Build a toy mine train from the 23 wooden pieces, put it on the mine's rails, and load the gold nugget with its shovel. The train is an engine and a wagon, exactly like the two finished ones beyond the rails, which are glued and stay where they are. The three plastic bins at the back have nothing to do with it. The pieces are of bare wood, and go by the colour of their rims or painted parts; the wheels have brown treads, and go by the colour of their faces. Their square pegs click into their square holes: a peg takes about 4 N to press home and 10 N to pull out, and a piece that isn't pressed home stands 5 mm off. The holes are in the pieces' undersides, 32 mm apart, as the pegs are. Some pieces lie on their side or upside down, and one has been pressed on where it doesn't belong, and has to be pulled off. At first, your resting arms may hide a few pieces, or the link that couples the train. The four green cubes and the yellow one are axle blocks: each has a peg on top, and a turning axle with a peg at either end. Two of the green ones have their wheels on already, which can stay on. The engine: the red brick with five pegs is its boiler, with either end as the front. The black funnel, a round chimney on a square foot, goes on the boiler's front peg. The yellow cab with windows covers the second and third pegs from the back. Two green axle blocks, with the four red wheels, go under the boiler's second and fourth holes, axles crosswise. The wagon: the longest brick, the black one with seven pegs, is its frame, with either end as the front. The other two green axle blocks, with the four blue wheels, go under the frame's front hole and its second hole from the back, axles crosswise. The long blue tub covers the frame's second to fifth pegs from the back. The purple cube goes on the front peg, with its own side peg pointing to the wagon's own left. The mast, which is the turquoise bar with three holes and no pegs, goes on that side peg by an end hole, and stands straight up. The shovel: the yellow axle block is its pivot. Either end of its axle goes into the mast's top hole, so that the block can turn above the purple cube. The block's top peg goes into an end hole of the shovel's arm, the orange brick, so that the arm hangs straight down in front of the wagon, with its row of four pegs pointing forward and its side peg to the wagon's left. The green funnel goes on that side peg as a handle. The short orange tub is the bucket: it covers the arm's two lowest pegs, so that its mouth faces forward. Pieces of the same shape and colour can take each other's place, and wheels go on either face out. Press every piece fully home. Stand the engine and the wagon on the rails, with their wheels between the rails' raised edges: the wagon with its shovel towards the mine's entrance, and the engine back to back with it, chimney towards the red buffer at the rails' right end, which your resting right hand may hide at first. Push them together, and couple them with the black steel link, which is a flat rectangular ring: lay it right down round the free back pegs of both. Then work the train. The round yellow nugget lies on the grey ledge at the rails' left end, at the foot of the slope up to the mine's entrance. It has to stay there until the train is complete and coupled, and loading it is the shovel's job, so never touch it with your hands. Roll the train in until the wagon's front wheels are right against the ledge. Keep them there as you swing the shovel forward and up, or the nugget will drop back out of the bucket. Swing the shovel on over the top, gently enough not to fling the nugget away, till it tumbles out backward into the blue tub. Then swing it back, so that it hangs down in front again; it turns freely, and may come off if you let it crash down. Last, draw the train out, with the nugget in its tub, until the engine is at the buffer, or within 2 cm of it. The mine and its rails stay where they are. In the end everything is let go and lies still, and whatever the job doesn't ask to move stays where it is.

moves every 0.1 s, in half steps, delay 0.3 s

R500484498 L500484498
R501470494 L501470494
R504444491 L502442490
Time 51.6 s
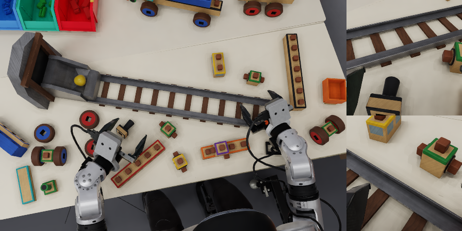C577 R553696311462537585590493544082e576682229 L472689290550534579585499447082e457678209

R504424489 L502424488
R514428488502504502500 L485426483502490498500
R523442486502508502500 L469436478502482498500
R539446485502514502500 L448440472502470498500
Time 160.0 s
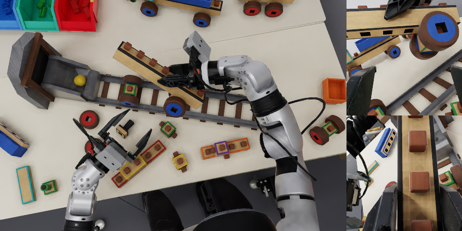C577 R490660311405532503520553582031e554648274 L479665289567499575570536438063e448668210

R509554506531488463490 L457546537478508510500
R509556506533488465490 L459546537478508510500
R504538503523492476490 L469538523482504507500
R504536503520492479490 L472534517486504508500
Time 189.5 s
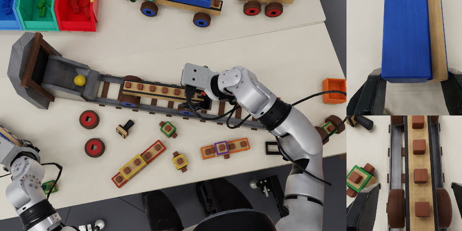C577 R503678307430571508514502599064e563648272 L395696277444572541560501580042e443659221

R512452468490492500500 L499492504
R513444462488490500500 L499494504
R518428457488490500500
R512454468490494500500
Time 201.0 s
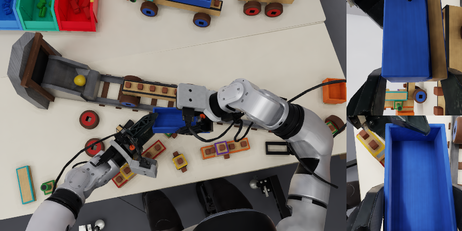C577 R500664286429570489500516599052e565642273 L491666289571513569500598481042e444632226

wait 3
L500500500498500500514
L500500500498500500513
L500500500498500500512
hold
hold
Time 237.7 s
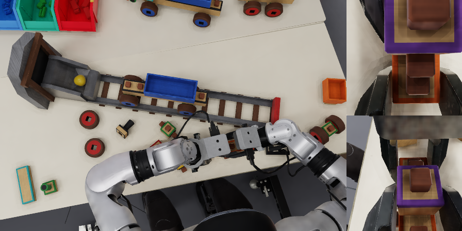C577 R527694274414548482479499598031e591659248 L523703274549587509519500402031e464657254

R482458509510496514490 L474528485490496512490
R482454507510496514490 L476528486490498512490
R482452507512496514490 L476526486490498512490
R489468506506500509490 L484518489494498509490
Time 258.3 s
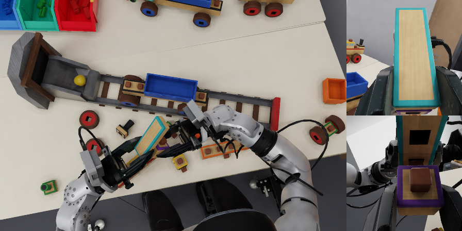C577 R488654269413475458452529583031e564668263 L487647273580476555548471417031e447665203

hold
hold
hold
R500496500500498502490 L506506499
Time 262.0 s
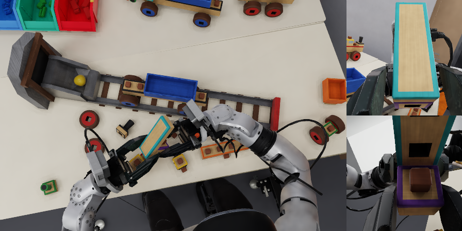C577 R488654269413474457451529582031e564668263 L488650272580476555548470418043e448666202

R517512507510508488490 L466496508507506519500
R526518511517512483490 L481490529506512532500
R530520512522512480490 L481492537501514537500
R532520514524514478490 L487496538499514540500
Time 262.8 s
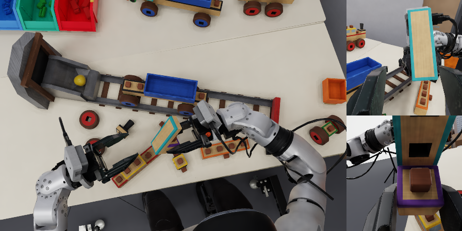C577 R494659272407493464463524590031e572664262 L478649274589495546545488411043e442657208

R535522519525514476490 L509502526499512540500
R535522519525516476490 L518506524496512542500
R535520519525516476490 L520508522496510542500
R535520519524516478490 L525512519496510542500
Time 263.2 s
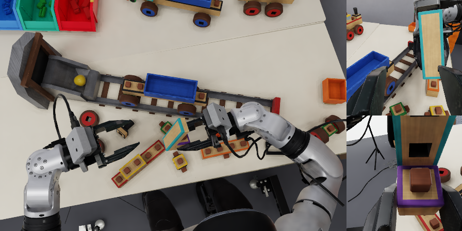C577 R500663275405511472474516595031e578660261 L480646279592516537537501407043e440650217

R537522521527516476490 L530512516498510542500
R537522521527516476490 L541516509498512542500
R537522521527516476490 L545520508498510542500
R537520521525516476490 L550526505498510544500
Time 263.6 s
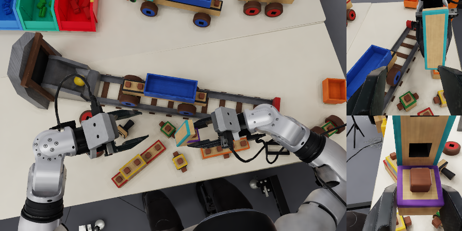C577 R506667277406528483484506598031e584656258 L486646282588538529527512404043e441644227

R537522523525516476490 L555528502500510545500
R535518521522514480490 L551530499501508539500
R529516518519512483490 L543528500500506533500
R523512516517510487490 L533522500502502525500
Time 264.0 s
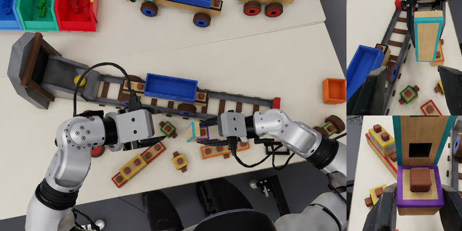C577 R512671280410543496492493599031e588652255 L496648282578559521512518402043e444640236

R520510516514508488490 L526516503502502521500
R516508513510506490490 L520512502501500514500
R514506511508506491490 L516508503502500513500
R512506510507506493490 L511504504502498511500
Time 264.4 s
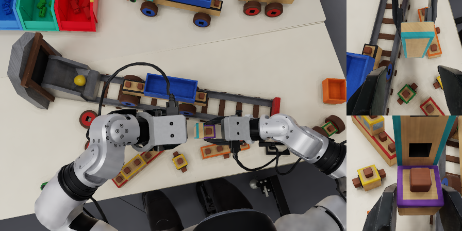C577 R516674282414551505497484599031e591649253 L505653280567572516502520402043e448637243

R512504510507506495490 L511502506503498509500
R512504510507506495490 L513502506503498507500
R512504510507504495490 L513502506503498507500
R510502510507504495490 L509500506505498507500
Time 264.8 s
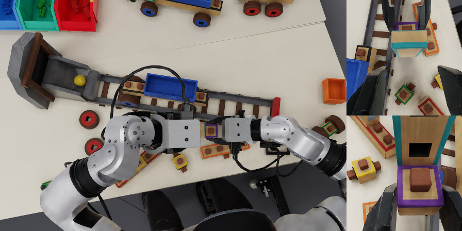C577 R518675283416554509498481598031e591648252 L508655279562577515498520402043e451636246

R508502510505504497490 L503498507503498505500
R507500507 L501494508
R507500507 L501492508
R507500507 L499492508
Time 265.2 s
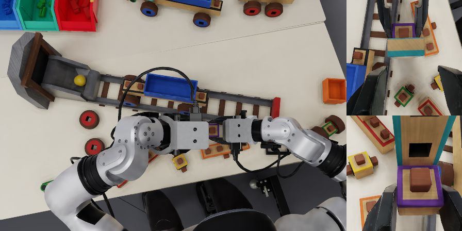C577 R519676283418555511499479598031e592647252 L510657279559579514496520402043e452636248

R507500507 L499492508
R505500507 L499494508
R503500505 L499496506
R503502505
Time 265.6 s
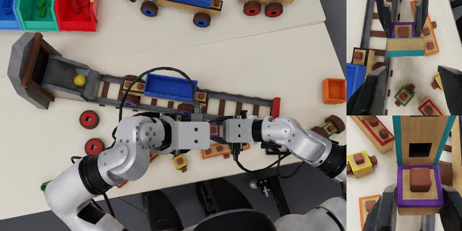C577 R519676283418556512499478598031e592647252 L510657279558580514496521402043e453635249

R502500502
hold
hold
hold
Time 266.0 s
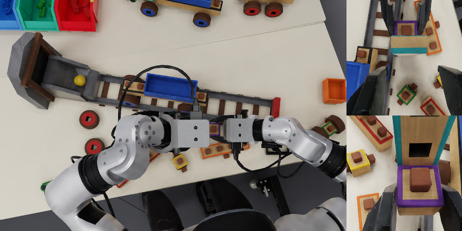C577 R520676284418556513500477597031e592647252 L510656280558580516497521402043e453635249

L504504501
L508508503
L511510506
L509514508
L509514508
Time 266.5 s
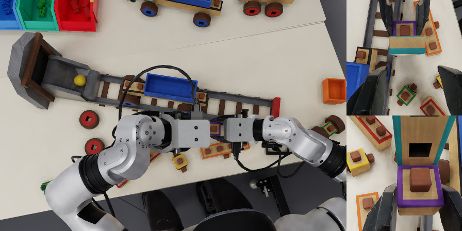C577 R520676284418556513500477597031e592647252 L511656280558580515497521402043e453635249

L507516507
L505512505
L505512505
L505512505
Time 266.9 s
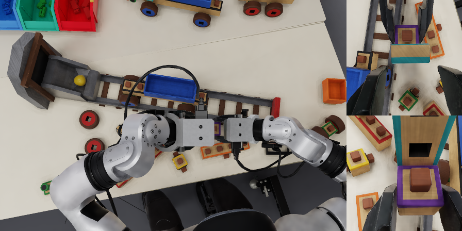C577 R520676284418556513500477597031e592647252 L513658281559580516496522402043e454636250

L507516505
L507516505
L509516506
L509516506
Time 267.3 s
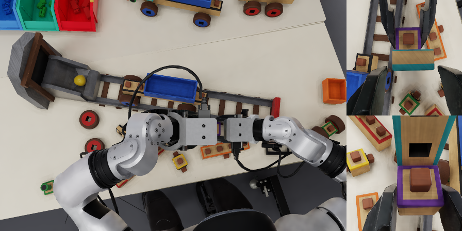C577 R520676284418556513500477597031e592647252 L514660282558580516496522402043e455637251

L508516503
L508516503
L508516503
L509516504
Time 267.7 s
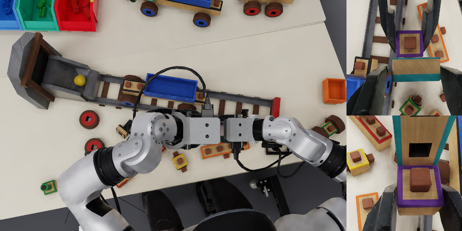C577 R520676284418556513500477597031e592647252 L516662282559580515496522402043e457639253

L508516503
L508516503
L504510503
L502506502
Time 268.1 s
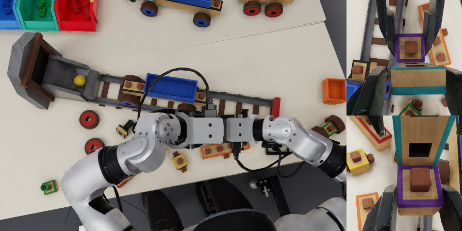C577 R520676284418556513500477597031e592647252 L518664283558580515496522402043e458640253

hold
hold
hold
hold
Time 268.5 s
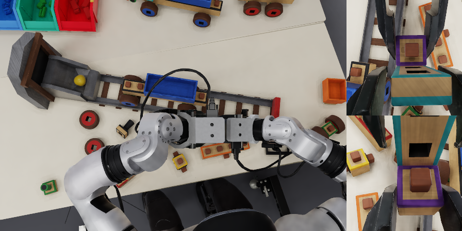C577 R520676284418556513500477597031e592647252 L518666283558580516497521402043e458641254

L500502498500500500460
L500500498500500500460
L500500500500500500470
L500500502500498500470
L500500500500498500470
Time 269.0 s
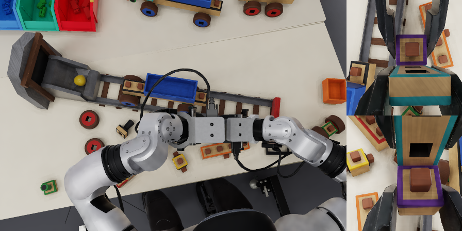C577 R520676284418556513500477597031e592647252 L518666283558580516497521402031e458641254

hold
hold
hold
hold
R500500500500500500514
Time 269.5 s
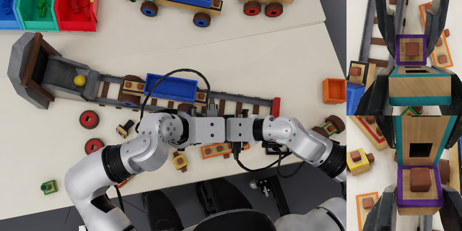C577 R520676284418556513500477597031e592647252 L518666283558580516497521402031e458641254

R500500500500500500513
R500500500500500500511
hold
hold
hold
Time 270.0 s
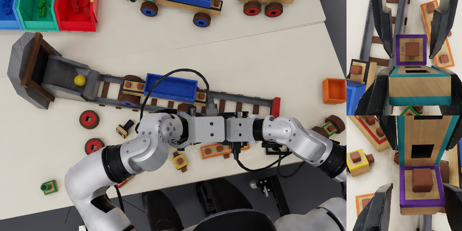C577 R520675284418556513500477597042e592647252 L518666284558580517499521402031e458641254

hold
R513492498
R525484494
R545468490
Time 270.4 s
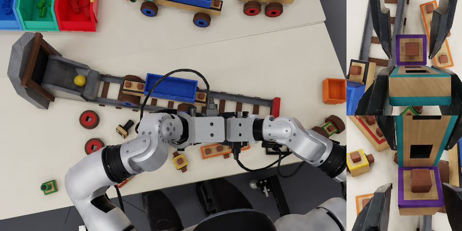C577 R520675284418556513500477597043e592646251 L518666283558580516498521402031e458641254

R555454488
R536462492 L485500493505492495490
R511472498503496507500 L470500484508484491490
R496488501501498506500 L450502473511472486490
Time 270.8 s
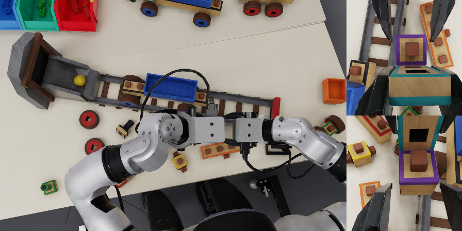C577 R526673283420558514500478597043e594642248 L518666283558580516498521402031e458642253

R500496502 L443498465513468482490
L433496464515464482490
L431490467517464485490
L451490479514476490490e462508428
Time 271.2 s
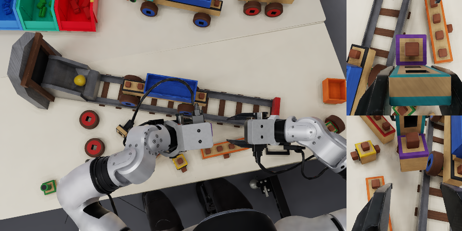C577 R529669282419557513499476597043e596637244 L512667281560575526512524404031e453646248

L445488488509478494490e464488420
L439492489505480495490
L429496489503478492490
L430494504506480499490
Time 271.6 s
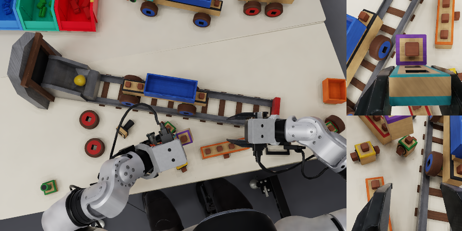C577 R529669282418556513499477597043e596637244 L500667276558569543533529410031e444652234

L425492519507482505490
L418496528504480511490
L442500520501486506490
L443506520501484506490
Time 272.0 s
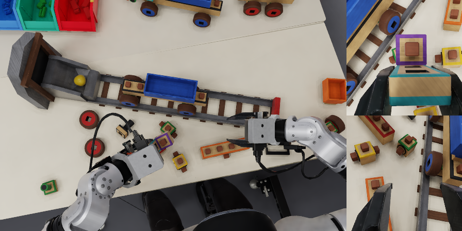C577 R529669283418556513499477597043e596637244 L488668274554568550544528415031e440650219

L437516521497478506490e499490482
L418526526495472507490e499490482
L414528525495468503490
L415534521496466499490
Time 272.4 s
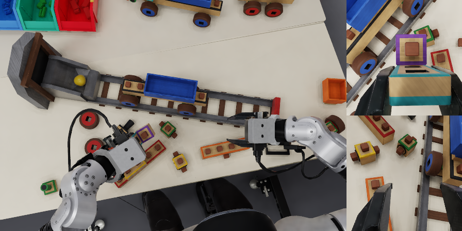C577 R529669283418556513499477597043e596637244 L477668278546569556551530420031e440648215

L426532513496470497490
L425528511497468495490
L422528506493466493490
L430526504493470493490
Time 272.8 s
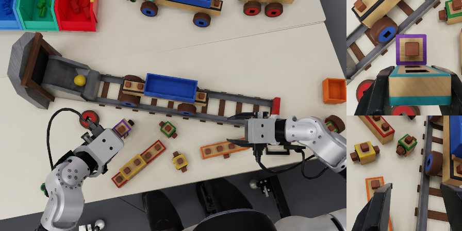C577 R529669283418556513500477597043e596637244 L464673282535571561565528429031e440648212

L429524499491472492490
L426528495487472492490
L432524494487476492490
L431528489481476492490
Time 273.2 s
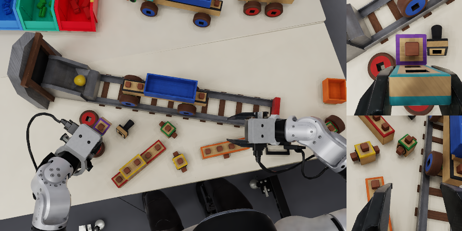C577 R529669283418556513500477597043e596637244 L451677283527572564578523442031e440650211

L427526487479476492490
L430526483479476492490
L435528480477480492490
L440526481477484494490
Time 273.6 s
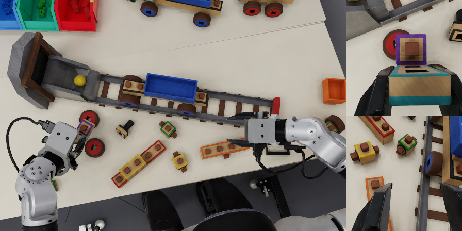C577 R529669283418556513500477597043e596637244 L440680283522575563587514453031e440650212

L442524481478484498490
L449526477478486498490
L465520479482490499490
L471516482486492499490
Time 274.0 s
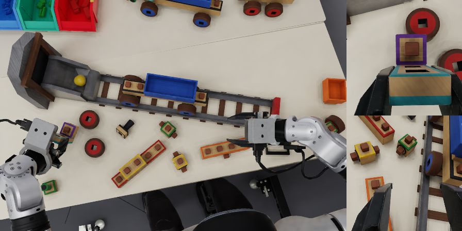C577 R529669283418556513500477597043e596637244 L429683282518579558592506462031e440648216

L476516486488494500490
L478514488488494500490
L480514488488496500490
L480514486488496500490
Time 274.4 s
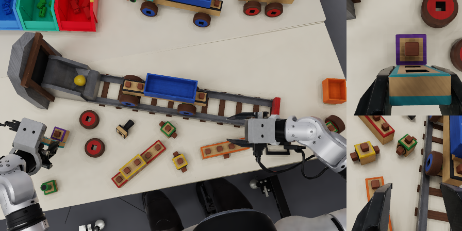C577 R529669283418556513500477597043e596637244 L423685281516583553595502468031e440647220

L478514486488496500490
L480512486490496500490
L486512487492496501490
L492510488493498503490
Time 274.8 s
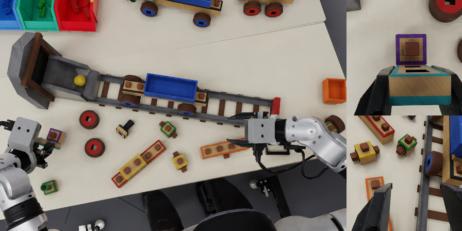C577 R529669283418556513500477597043e596637244 L420686280516585550595500470031e440647222

L497506493
L499506494
L499506494
L499506494
